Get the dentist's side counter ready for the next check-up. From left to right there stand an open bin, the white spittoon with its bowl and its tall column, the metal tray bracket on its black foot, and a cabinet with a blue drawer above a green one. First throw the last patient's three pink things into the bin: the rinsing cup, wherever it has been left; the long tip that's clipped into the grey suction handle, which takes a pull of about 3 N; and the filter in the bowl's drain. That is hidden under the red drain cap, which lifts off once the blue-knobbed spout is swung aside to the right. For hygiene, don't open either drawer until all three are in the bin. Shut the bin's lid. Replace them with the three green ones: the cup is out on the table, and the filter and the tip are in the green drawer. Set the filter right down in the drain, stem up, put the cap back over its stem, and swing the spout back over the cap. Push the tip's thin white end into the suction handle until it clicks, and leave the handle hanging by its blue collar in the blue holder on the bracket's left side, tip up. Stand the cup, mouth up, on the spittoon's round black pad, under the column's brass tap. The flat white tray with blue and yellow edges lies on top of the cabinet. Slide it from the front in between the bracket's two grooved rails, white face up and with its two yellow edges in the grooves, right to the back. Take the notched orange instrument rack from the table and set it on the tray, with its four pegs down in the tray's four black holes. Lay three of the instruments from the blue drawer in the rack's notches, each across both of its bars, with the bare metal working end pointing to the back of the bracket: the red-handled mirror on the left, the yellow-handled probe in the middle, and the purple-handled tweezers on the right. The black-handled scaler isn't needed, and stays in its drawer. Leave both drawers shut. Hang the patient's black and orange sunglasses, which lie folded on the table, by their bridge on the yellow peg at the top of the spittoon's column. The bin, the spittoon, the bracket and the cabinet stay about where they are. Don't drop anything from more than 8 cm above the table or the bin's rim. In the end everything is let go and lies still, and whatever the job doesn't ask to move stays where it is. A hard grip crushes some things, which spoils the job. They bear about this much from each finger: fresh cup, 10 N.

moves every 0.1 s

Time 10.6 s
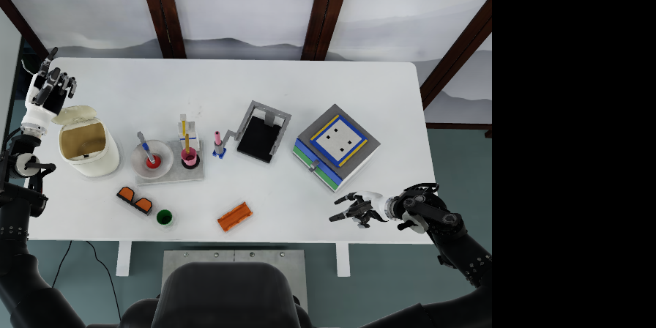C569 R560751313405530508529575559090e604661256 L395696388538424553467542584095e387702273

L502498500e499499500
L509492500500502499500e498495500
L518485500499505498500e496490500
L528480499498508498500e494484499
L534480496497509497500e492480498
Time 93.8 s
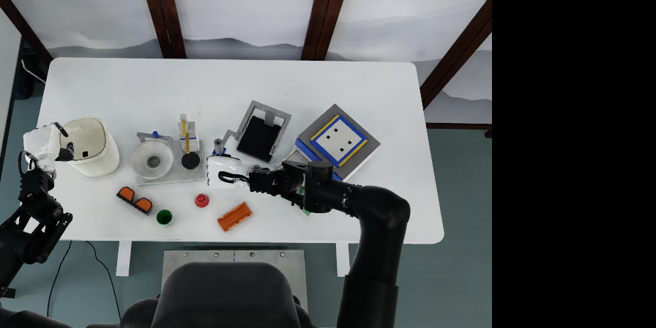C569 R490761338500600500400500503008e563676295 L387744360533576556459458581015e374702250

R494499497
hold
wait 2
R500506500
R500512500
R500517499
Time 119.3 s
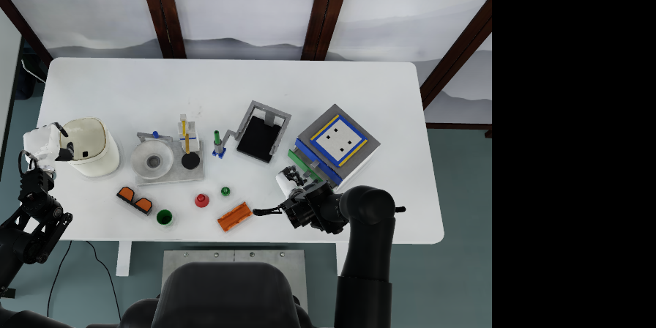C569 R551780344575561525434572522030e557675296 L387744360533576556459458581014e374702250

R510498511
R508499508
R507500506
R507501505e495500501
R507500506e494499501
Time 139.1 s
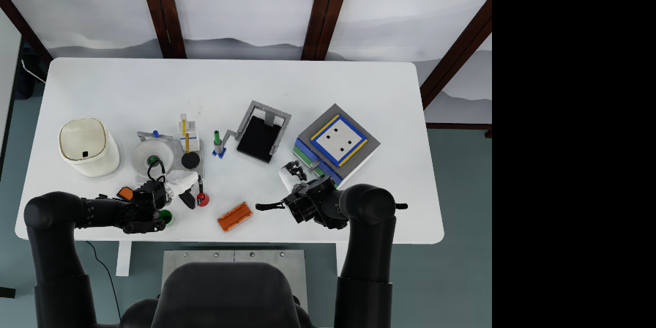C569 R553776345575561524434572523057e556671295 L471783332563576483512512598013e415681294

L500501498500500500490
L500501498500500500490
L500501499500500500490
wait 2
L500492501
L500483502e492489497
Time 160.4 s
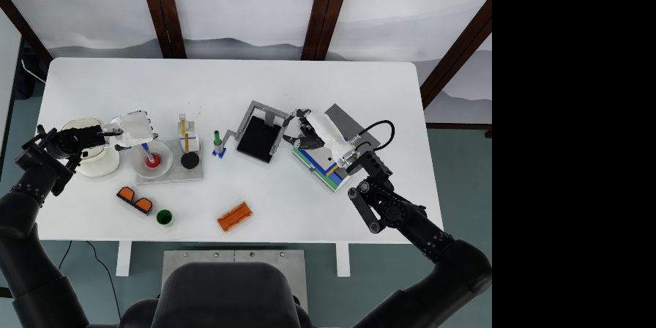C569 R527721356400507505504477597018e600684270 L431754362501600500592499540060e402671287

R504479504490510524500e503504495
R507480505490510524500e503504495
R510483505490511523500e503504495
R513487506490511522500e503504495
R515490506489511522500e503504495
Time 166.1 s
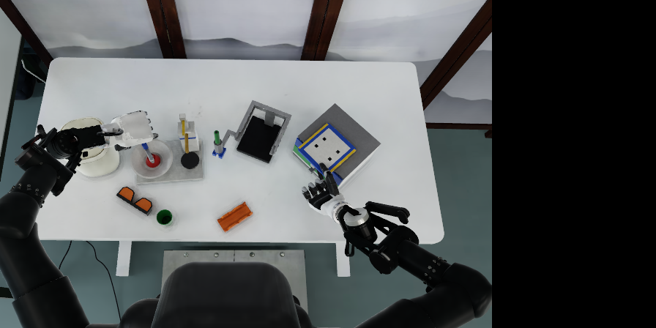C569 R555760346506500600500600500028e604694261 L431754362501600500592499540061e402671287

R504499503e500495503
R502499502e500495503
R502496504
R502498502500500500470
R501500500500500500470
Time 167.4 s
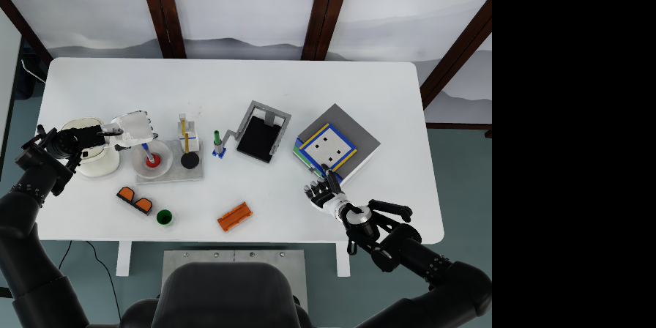C569 R556758347506500600500600500006e604693262 L431754362501600500592499540061e402671287

R499483501
R499485501
R499491501
R500496501
R499498501
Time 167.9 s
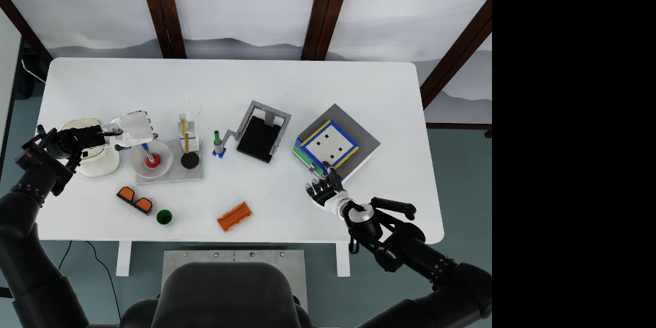C569 R556754347506499600500600501006e604691262 L431754362501600500592499540061e402671287

R499498501
R499499501
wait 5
R487501499500498501498e497502505
R456504497499491502498e489507517
R418506491498482503498e479512531
R393503483498476503498e469513541
R389500475499474502498e463510542
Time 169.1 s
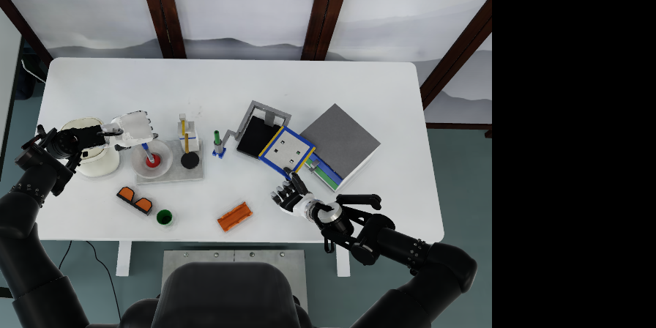C569 R525757342482503598498600497006e597694272 L431754362501600500592499540061e402671287

R405497473500476501498e464506536
R437496479501483500498e474502523
R472497490501493500498e488501510
R493499497
hold
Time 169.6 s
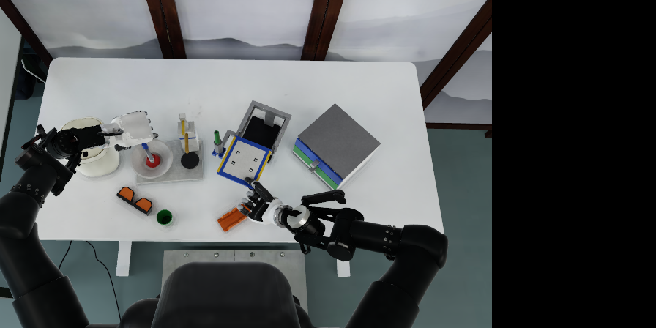C569 R504756336464502593498600497006e588696281 L431754362501600500592499540061e402671287

hold
hold
R501507500
R501513501499499500498
R502511500
R502510501
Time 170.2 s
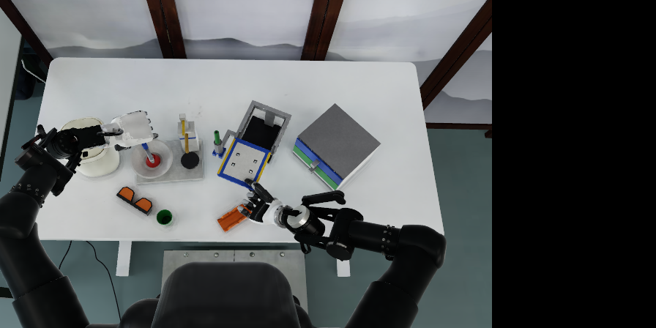C569 R504759336463503593498600497006e587697281 L431754362501600500592499540061e402671287

R502512501e496498504
R502512500e496497504
R500503505
R501504505
R502506505
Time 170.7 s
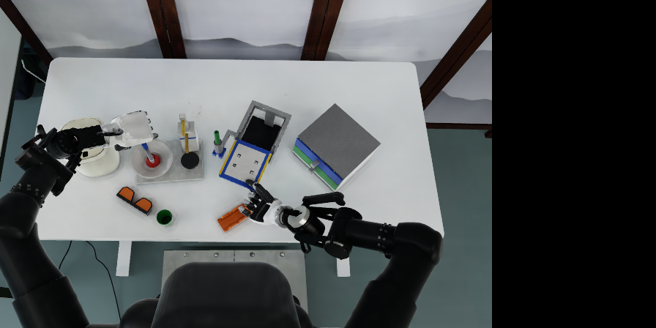C569 R505763337463503593498600496006e586696283 L431754362501600500592499540061e402671287

R502506505
R503505505
R503503506
R504502506
R503501505
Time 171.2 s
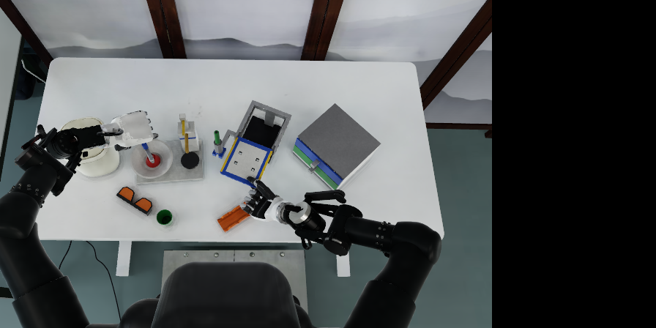C569 R506765340463503593498600496006e585697283 L431754362501600500592499540061e402671287

R503501505
R503501505
R503501505
R502500504
R502500504
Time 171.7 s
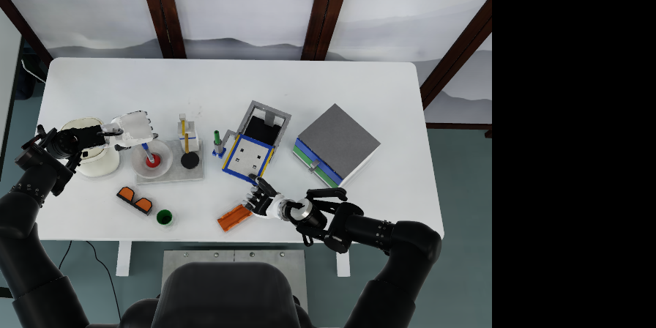C569 R507765342463503593498600496005e585696283 L431754362501600500592499540061e402671287

R502500504
R502500504
R502500503
R502500503
R502500503
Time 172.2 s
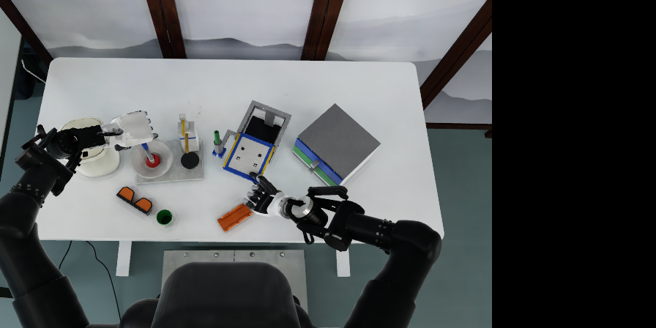C569 R507765343463503593498600496005e585696283 L431754362501600500592499540061e402671287

R502500504
R502500504
R502500503
R501500503
R501501503
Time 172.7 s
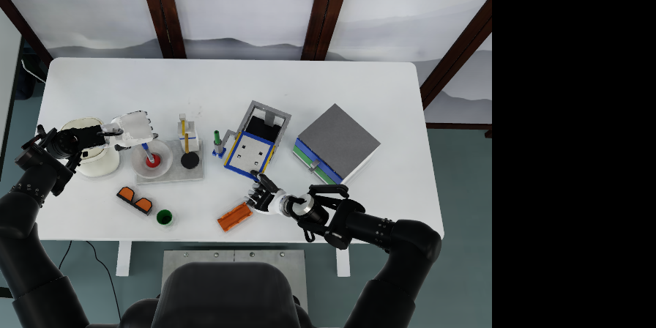C569 R508765344463503593498600496005e585696284 L431754362501600500592499540061e402671287

R502500503
R502500502
R501500502
R501500502501500499498
hold
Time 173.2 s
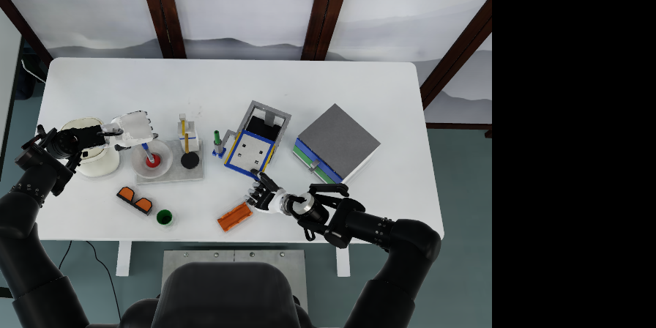C569 R508765345463503593499600497005e584696284 L431754362501600500592499540061e402671287

hold
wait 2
R503501506
R506500511
R507500514
R504500509
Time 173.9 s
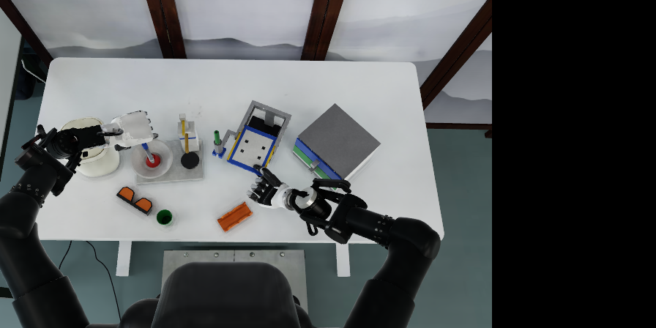C569 R510765349463503593499600497005e584695284 L431754362501600500592499540061e402671287

R503499509
R505499511
R506500514
R504500509
R504500509
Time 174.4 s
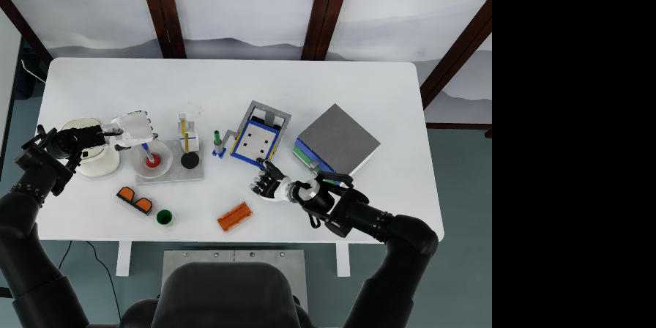C569 R512765354463503593499600497005e583695285 L431754362501600500592499540061e402671287

R505500512
R506500514499500500498
R504500509
R505500509
R505500511
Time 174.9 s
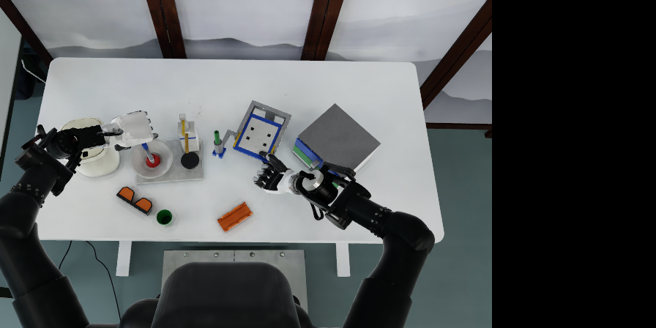C569 R514765359462504593499600496005e581695286 L431754362501600500592499540061e402671287

R506500514
R504500509
R502500506
R503500506
R503500507
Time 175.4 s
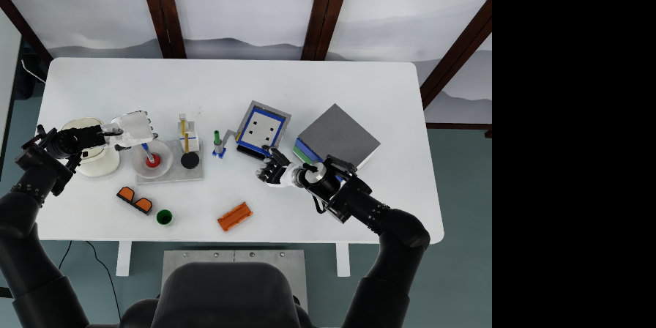C569 R516765363463504593499600496005e579695287 L431754362501600500592499540061e402671287

R503500508
R502501505
R501501502
R502500501500501500529
R502500501500501500529
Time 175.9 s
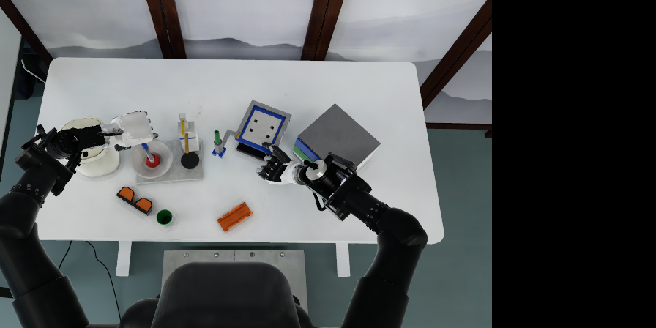C569 R517765365463504593499600496017e578695288 L431754362501600500592499540061e402671287

R501501500500500500519
R501501500500500500505
hold
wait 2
R499500496
R497500493
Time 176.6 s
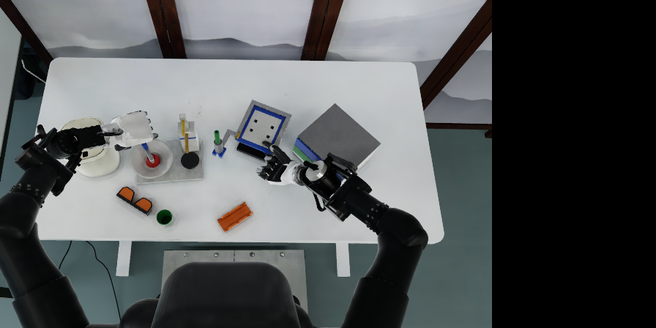C569 R517765364463503593499600496026e579695288 L431754362501600500592499540061e402671287

R497500492
R497500493
R498500494
R498500494
R498500495
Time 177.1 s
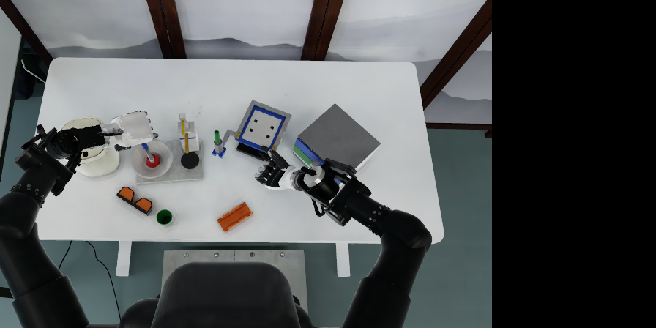C569 R515765361463503593499600496026e580695287 L431754362501600500592499540061e402671287

R498500495
R498500495
R499499496
R499499497
R499499497
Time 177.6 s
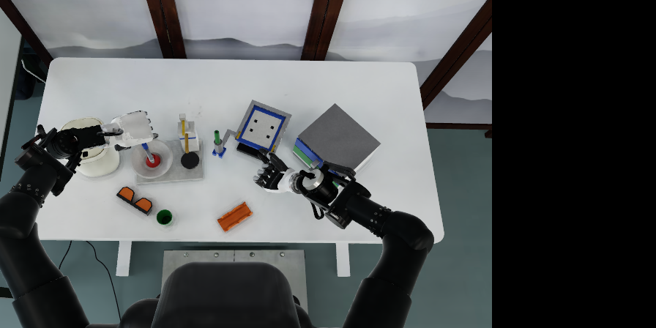C569 R514765359463503593499600496026e581695286 L431754362501600500592499540061e402671287

R499500497
R499500497
R499500498
R499495499500500501538
R500490500500500501538
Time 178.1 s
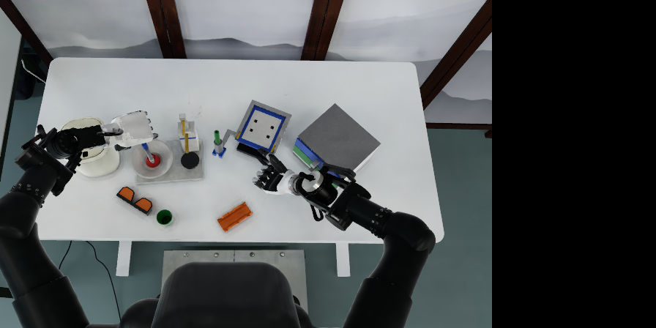C569 R514765358463503593498600496051e581694286 L431754362501600500592499540061e402671287

R500492501500500500519
R500495501500500500505
R499498500
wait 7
Re500500500
R499500499501498498500e500500500
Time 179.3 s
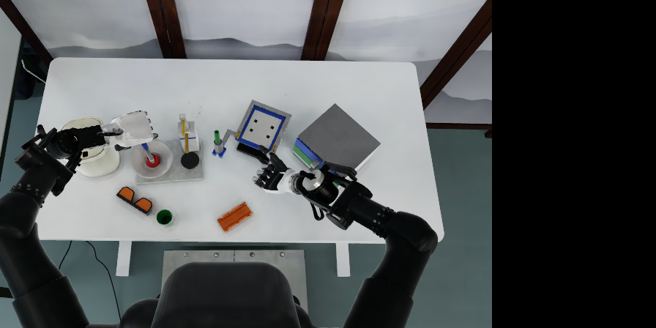C569 R514763358462503592499600496061e582693286 L431754362501600500592499540061e402671287

R498501498503496497500e500500500
R497502496504495496500e499499501
R496504494504493494500e498499501
R494503494505491492500e498499501
R493504492506489491500e497499502
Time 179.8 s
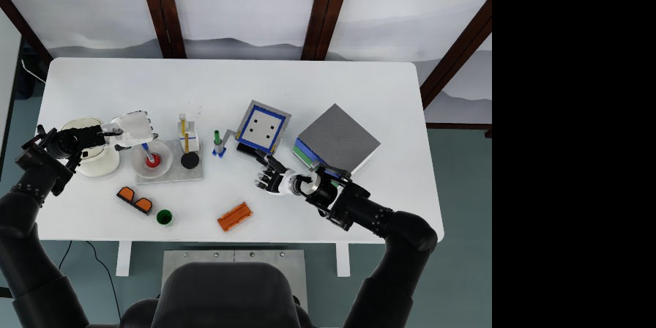C569 R513764356451501587510599505061e582693286 L431754362501600500592499540061e402671287

R492505491507487491500e497499502
R492505490508486490500e497499502
R491506489509485489500e497499502
R491506488510484488500e496499502
R491506487510483487500e496499503
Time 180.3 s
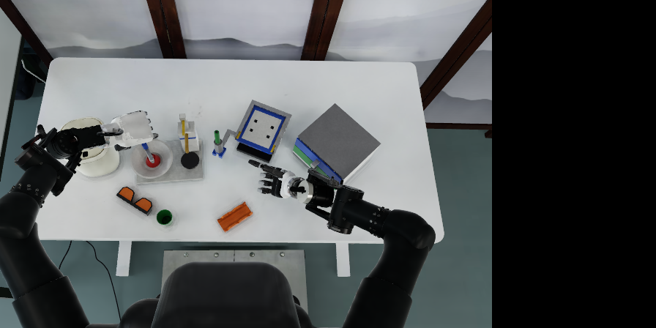C569 R509767351430500571526593526061e580692287 L431754362501600500592499540061e402671287

R491507487510482487500e496498503
R491508486511481487500e495498503
R491507486512480486500e496498503
R491506486512479486500e496498503
R493508485512479486500e496498503
